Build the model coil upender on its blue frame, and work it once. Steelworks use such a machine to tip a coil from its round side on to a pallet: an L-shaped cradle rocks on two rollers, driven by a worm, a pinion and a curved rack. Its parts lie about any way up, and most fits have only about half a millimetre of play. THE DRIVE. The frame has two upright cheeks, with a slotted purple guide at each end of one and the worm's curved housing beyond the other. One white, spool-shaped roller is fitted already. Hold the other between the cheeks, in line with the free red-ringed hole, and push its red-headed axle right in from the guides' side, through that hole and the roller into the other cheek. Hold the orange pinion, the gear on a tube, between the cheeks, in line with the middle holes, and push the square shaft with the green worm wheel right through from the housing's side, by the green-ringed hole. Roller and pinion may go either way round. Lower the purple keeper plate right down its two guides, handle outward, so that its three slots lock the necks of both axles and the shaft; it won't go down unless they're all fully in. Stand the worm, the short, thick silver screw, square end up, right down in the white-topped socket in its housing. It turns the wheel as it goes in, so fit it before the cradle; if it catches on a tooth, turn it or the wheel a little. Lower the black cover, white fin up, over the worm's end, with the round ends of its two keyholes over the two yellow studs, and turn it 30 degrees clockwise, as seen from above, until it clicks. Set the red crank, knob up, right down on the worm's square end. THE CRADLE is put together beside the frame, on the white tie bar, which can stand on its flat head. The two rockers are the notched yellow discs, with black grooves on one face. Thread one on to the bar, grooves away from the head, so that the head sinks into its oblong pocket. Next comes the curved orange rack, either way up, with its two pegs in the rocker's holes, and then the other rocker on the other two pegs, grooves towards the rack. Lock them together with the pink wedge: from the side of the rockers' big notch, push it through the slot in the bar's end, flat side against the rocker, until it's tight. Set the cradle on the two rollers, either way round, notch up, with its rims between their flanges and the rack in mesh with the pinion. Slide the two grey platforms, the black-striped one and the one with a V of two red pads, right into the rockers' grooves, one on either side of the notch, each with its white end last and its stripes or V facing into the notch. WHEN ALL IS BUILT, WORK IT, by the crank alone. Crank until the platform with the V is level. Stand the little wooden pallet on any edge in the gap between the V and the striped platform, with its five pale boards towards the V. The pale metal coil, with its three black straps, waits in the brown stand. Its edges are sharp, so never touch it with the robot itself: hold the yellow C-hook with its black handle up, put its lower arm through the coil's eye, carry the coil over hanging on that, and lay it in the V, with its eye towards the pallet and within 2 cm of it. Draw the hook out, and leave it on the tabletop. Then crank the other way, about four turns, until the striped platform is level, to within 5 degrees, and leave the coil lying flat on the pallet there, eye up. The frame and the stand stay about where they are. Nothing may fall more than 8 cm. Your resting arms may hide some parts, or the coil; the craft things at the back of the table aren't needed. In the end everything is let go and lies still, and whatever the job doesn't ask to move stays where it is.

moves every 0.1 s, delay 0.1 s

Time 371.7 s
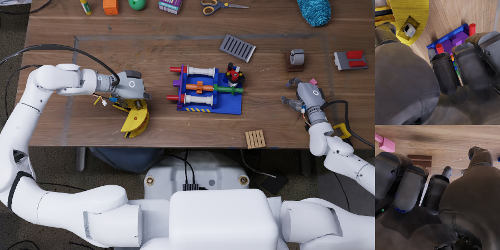C573 R596804380469589534453516413039e642717262 L457786365491597525592499538065e395714285

R530500514498510505500
R538498518499512505500
R524498513500507502500
R523498513499507502500e493519493
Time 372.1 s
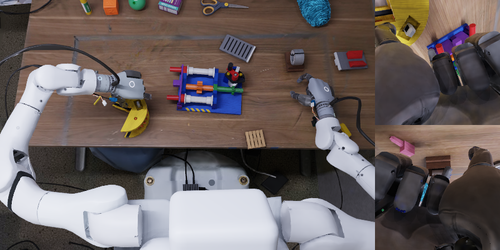C573 R607805385468588535442511419039e640724258 L457786365491597525592499538065e395714285

R529501514498509504500e491523494
R535499517499511504500
R525497514500508502500
R519498511500506502500
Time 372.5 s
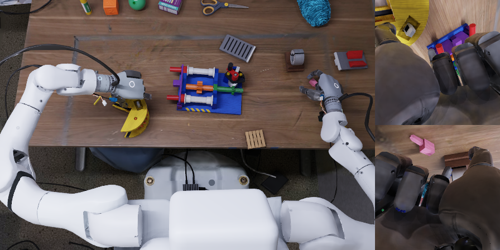C573 R617805390468587536433506426039e638730257 L457786365491597525592499538065e395714285

R517501508499505503500
R518502508499505502500
R515501507499505501500
R512501505499504501500
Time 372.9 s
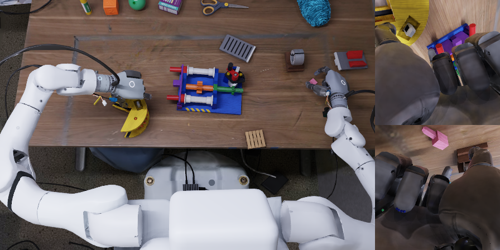C573 R623806394467587537428503431039e637732259 L457786365491597525592499538065e395714285

R509501504
R508501504500502501500e497506501
R507501504500503501500e497507501
R508499504500503501500
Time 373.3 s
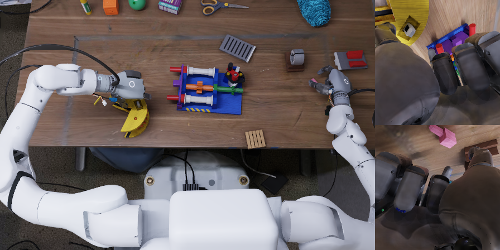C573 R626806395467587538426501433039e636733260 L457786365491597525592499538065e395714285

R509499504500503501500
R507500503
R504499501
hold
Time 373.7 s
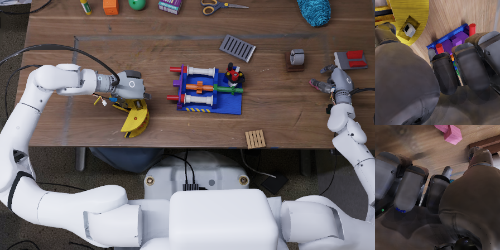C573 R628806396467586539424500436039e635735260 L457786365491597525592499538065e395714285

hold
hold
R502499501
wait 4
R501513499
R500526498500501499500
R497528499
R495521502
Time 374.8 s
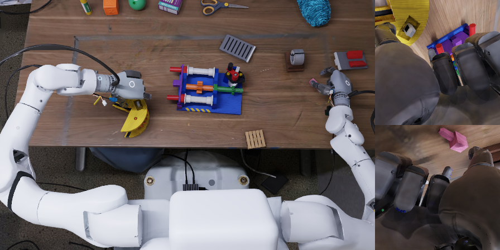C573 R629812396469587539423501436039e634737261 L457786365491597525592499538065e395714285

R497512504
R497510503
R497506502500500500484
R498502501500500500484
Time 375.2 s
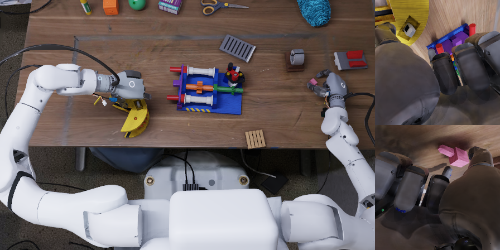C573 R628817397469587539423500437033e632741263 L457786365491597525592499538065e395714285

R499500501500500500495
hold
hold
hold
R499501499500500500478
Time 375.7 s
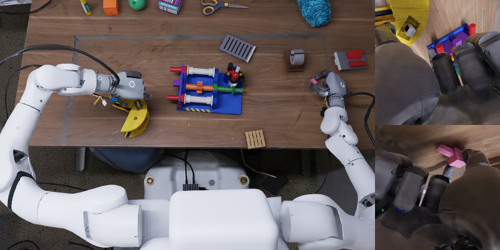C573 R628817398469587539423500437022e631741263 L457786365491597525592499538065e395714285

R499500499500500500478
R499500499500500500489
R500500499500500500489
R501500500500500499489
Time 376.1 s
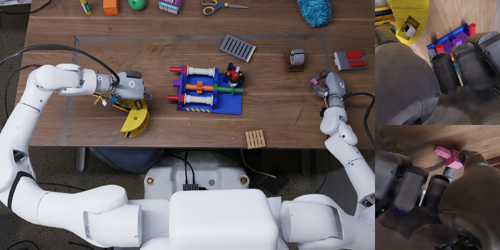C573 R627817397469587539423500437014e631741263 L457786365491597525592499538065e395714285

R501494500
R500488500
R501480500
R501476501
R501474501
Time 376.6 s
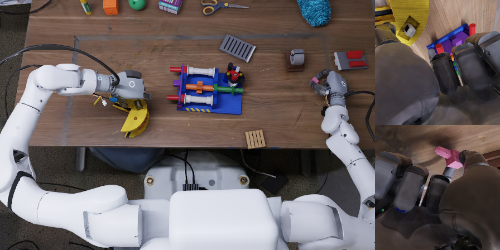C573 R627813397469587539422500437014e633738262 L457786365491597525592499538065e395714285

R500474501
R501483501
R501493500
hold
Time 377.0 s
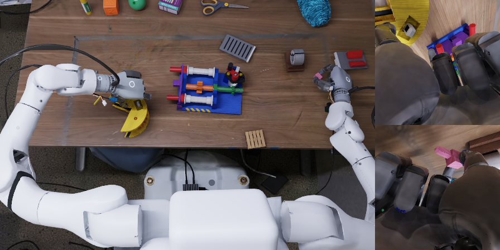C573 R627805398469587539423501437014e635735261 L457786365491597525592499538065e395714285

hold
R500498501
R500498501
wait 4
R487493498500497500490
R473488495500494500490
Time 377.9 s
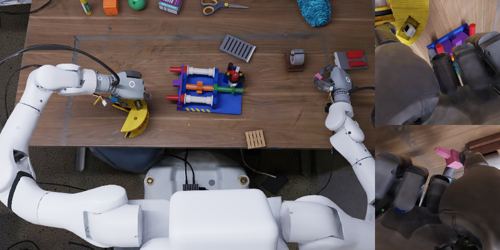C573 R627805397469587539423501436014e635734261 L457786365491597525592499538065e395714285

R466487494500493500490
R479494495500496501490
R478494495500496501490 L497497501500495499500
R471491493500494500490 L493494503499490498500
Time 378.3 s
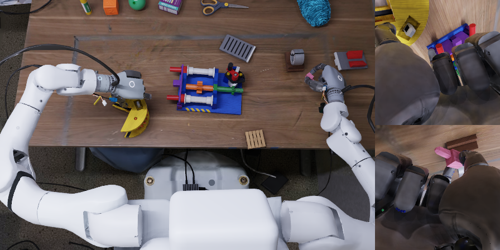C573 R617800395466587537428501431014e637732259 L457785365492597525592498539065e394714285

R464488493500492500490 L488495503499488499500
R479494495500495500490 L492499501499493500500
R479495495500496500490 L493499500499493500500
R471493494500494500490 L493496502499490499500e496498486
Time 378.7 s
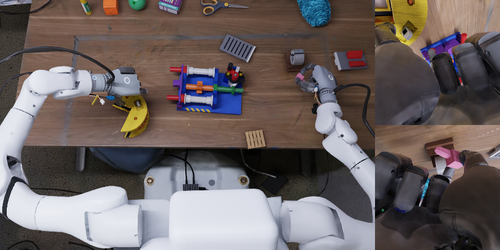C573 R606797393463586534433500425014e638730259 L454783367491597523586496551065e393710280

R464490493500492500490e499503498 L489496502499489499500e496496484
R478496495499495499490e497505497 L494498500499493499500
R478496495500496500490 L492498500499493500500
R471493495500495500490 L492496502499490499500
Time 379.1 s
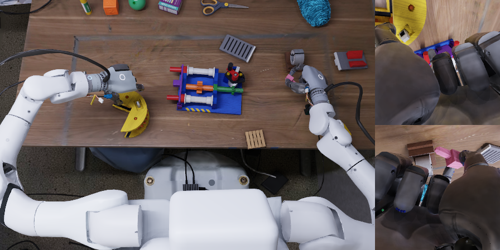C573 R596794390461587530439501421014e637730258 L452781368490597521579495561065e391709276

R462493493500493501490 L489495503499488499500e497489485
R476496496500495500490 L493499499499493500500e499501490
R477497495500495500490 L494499499499494499500
R470496494500494500490 L493496501499490498500
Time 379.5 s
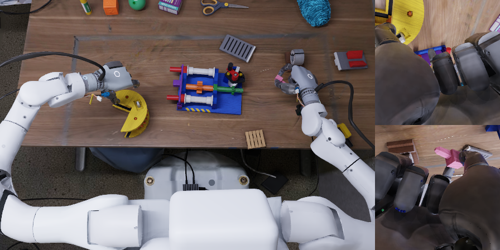C573 R585791388458587528445501416014e637730259 L449779369489598518570494572065e391705271

R462495492500492500490e497507504 L490495503499488499500
R476497495499495500490e497507501 L494499499499493500500e500512489
R476497495499496501490 L494499499499494499500e501520488
R470496495500494500490 L495495502499490498500
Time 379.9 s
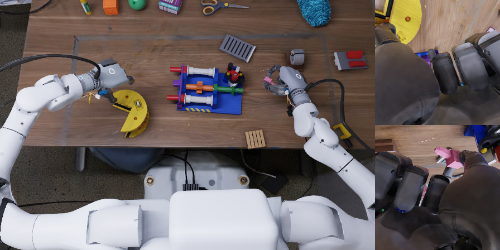C573 R574789386457587524452500412014e637732261 L445777370489598516560494580065e391707267

R461495493500492501490 L492492504499488498500
R476498495500495500490 L496496501500493498500e503525490
R476497495500495500490 L495496501500493498500e505531490
R470497494500494500490 L495493504500490498500
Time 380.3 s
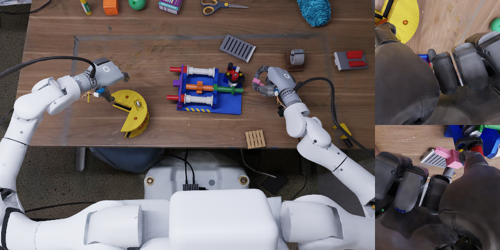C573 R563788383455587520460501409014e636733264 L442776370489599513548494587065e391715262

R462496493500492501490 L493489506500489498500
R475498495500495501490 L497495501499494498500
R475498496500496500490 L496496501499493499500e505518494
R469497495500494500490 L493495503499490499500e506521492
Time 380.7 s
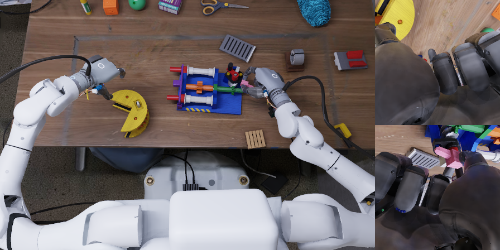C573 R552786381454587517467501406014e635735267 L440773372490599511537494593065e393721259

R460495492500492501490 L493490506500488497500
R475497495500495501490 L496492504501493498500
R474498495499495501490 L496495501500493499500
R468498494500494500490 L493495502499490499500
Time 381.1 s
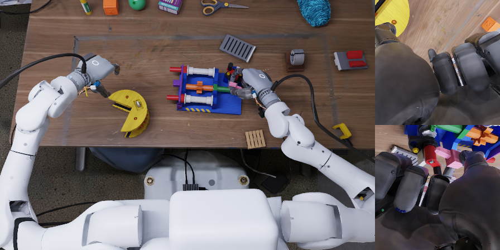C573 R542785379452587514474501404014e633738270 L437771373491599509525493596065e395726256

R461495493500492501490 L492494503499489498500
R474497494499495501490 L496496501499493499500
R475497496500495500490 L495496501499493499500
R468497494500494500490 L493495502499490498500
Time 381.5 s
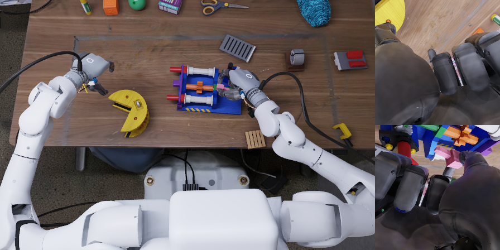C573 R530784376452587509482500402014e629742276 L434769374492599507511494599065e395728255

R461496492500492501490 L492494503499488498500
R475497495500495501490 L496496502500494499500
R475498496500495500490 L496495502500494499500
R469499495500494500490 L493494503499490499500
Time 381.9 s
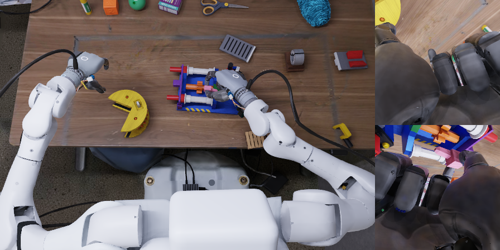C573 R520782374450587506489500401014e626745280 L432767375493600505499495600065e396729254

R461497492500492501490 L493492504499488498500
R475498495500495500490 L498495502500494499500
R475498495500495500490 L497496501500494499500
R469499494500493500490 L494496502499490498500
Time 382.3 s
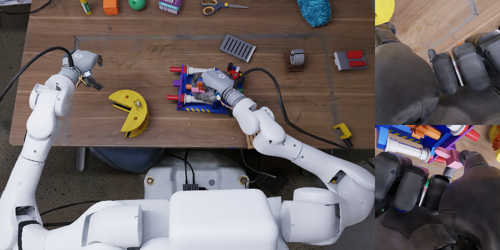C573 R508781372451587502498501400014e620748286 L428764377495600503485496599065e396730255

R461498492499492501490 L493494504499488498500
R475499495500495500490 L498496502499494499500
R475499495500495500490 L498496502499494499500
R469501494500494500490 L494495503499490498500
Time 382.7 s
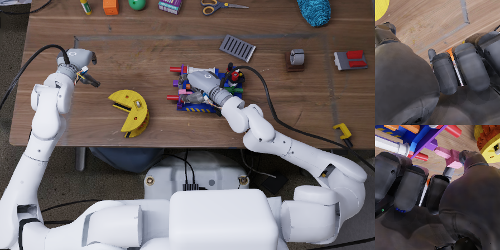C573 R497781370450587498505500400014e615750291 L426763378496600502473497596065e397731256

R461499492500492500490 L493493504499489498500
R475500494500495500490 L498496502500494499500
R475500495500495500490 L501499500
R469501494500493500490 L502501499
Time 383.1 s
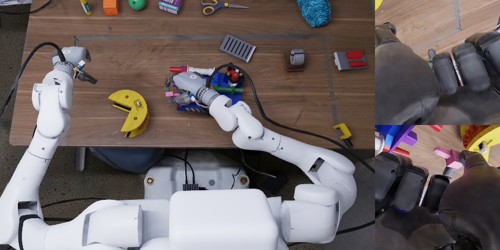C573 R486781367451587493513500401014e608752296 L423760379499600501461499592065e396730258

R461500492500491501490
R476500495500495500490
R476502495500496500490
R469503494500494500490
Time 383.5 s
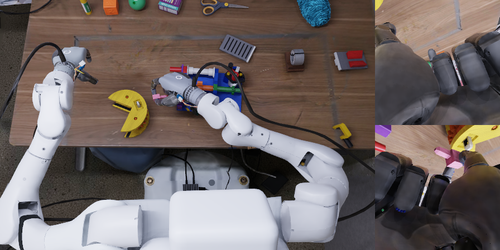C573 R475780365451587489521500402014e602753301 L423761379499600501461499592065e396730258

R461503491500492500490
R476502495500495500490
R476503495500495500490
R470506494500493499490
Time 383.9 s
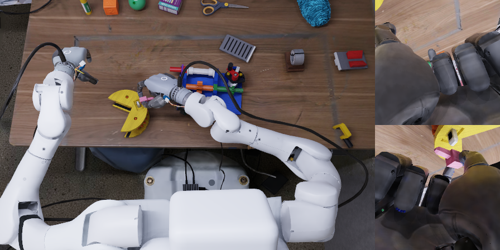C573 R464781363452586486528500404014e594754305 L423761379499600501461499592065e396730258

R464505490500492500490
R476504494500495500490
R482508496500496500490
R483511496500496500490
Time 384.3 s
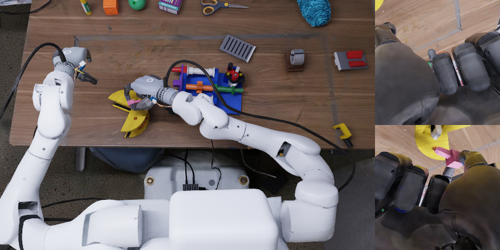C573 R454783360453587482536500407014e586753309 L423761378499600501461499592065e396730258

R483512495500496500490
R486510496500497500490
R491506497
R496506497
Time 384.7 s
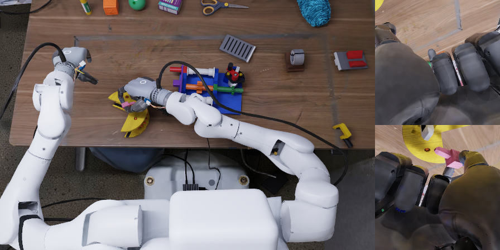C573 R448787359454587480540500408014e582753310 L423761378499600501461499592065e396730258

R499507498
R500509498
R500510498
R500511498
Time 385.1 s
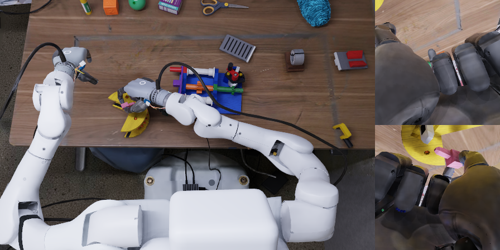C573 R447789360454587480540500408014e582754309 L423761378499600501461499592065e396730258

R500510497
R500508497
R500505497
R500503498
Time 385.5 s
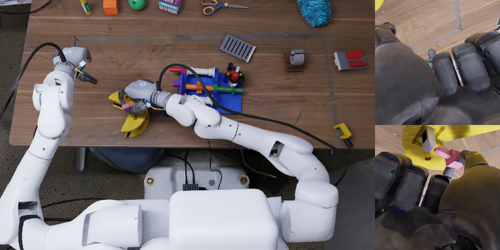C573 R448792360454587480540500408014e582754309 L423761378499600501461499592065e396730258

R499502498
R499502498
R499501498
R499501497
R499501497
R499501497
R499501498
R499502498
R499501498
R499501498
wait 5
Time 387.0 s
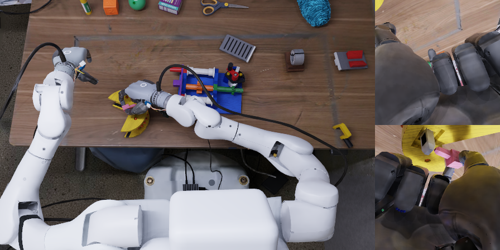C573 R448792359454587480540500408013e582754308 L423761378499600501461499592065e396730258

hold
R499503500
R499506501499501501490
R500508501
R500505501
hold
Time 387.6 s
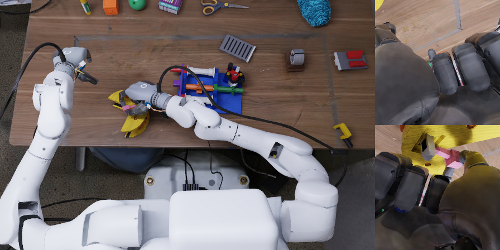C573 R448794359454586480540500408013e581755308 L423761378499600501461499592065e396730258

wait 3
R500499501
R501498502500501501490
R501498502
hold
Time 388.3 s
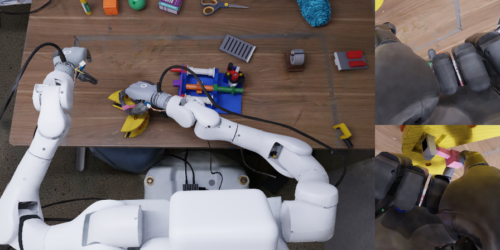C573 R447794360453586480539500408013e581755308 L423761378499600501461499592066e396730258

hold
hold
R502501501
R503501501
R504501502
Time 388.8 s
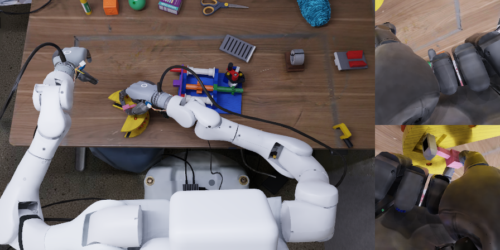C573 R448794360453586480539500408013e582755307 L423761378499600501461499592066e396730258

R503500501
R503500501
R503500501
R504500501
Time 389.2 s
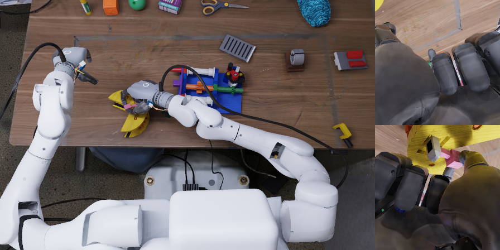C573 R449794360453586480539500408013e583755307 L423761378499600501461499592066e396730258

R505500502
R505500502
R505500503
R503500501
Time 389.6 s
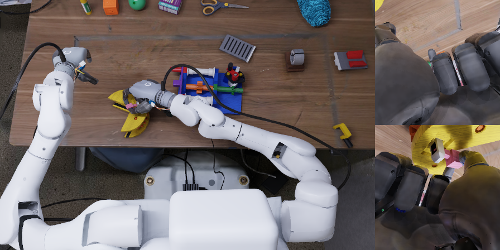C573 R451794361453586480539500408013e584755307 L423761378499600501461499592066e396730258

R502500501
hold
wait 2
R502500501
R503501501
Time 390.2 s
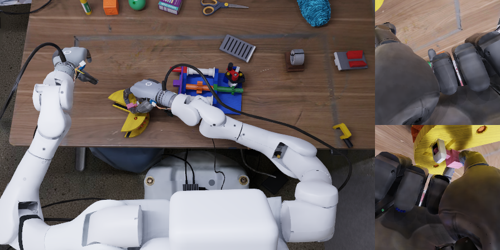C573 R451794361453586480539500408013e585755307 L423761378499600501461499592066e396730258

R504501502
R504500501500501500490
R502500501
hold
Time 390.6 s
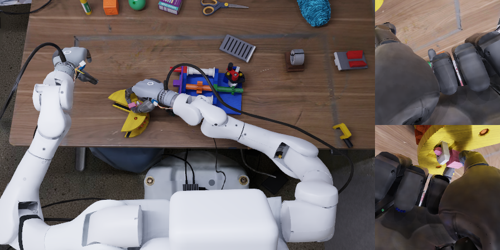C573 R453795362453586480538499408013e585755307 L423761378499600501461499592066e396730258

hold
hold
R500500501500500500514
R500500501500500500507
hold
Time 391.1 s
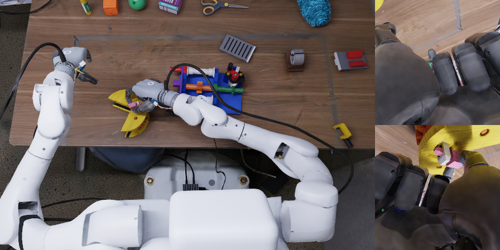C573 R453795362453586480538499408016e586755307 L423761378499600501461499592066e396730258

hold
hold
hold
R499500499500500500513
R499500499500500500513
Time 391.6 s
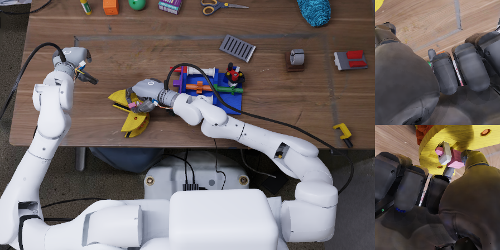C573 R453795362453586480538499408018e586755307 L423761378499600501461499592066e396730258

R500500499500500500507
hold
hold
hold
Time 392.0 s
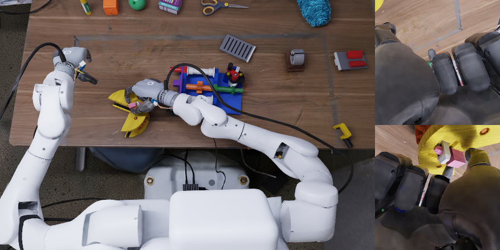C573 R453794362452586480538500408029e586755307 L423761378499600501461499592066e396730258

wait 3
R503494501
R504486502
R508471504
R510460506
R507471506
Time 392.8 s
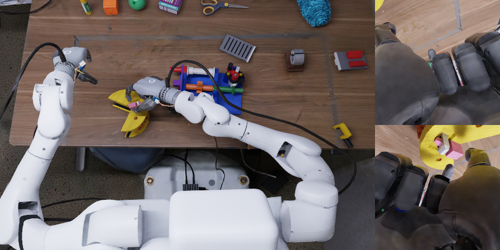C573 R454790362453586479538499408029e587754308 L423761378499600501461499592066e396730258

R502488504
hold
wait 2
R515500500
R530500500
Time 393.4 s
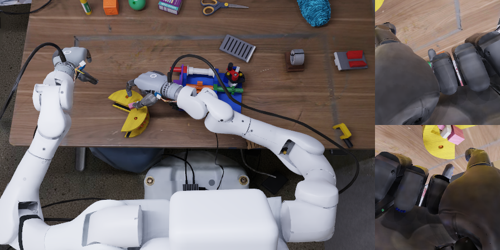C573 R456783363452586480538500408029e589752309 L423761378499600501461499592066e396730258

R533500502
R532499501 L504503498500506503500
R534498500 L509507496500511505500
R533499501 L508508495500511504500
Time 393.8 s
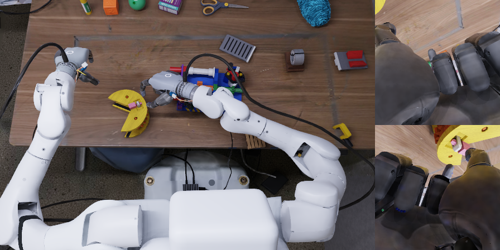C573 R470783364453586480538499408029e600751305 L425761378496600501466498594066e396730258

R533499501 L507508495500511504500
R534498500 L507508495500512505500
R532499501 L506507496500511504500
R532499501 L506507496500511504500
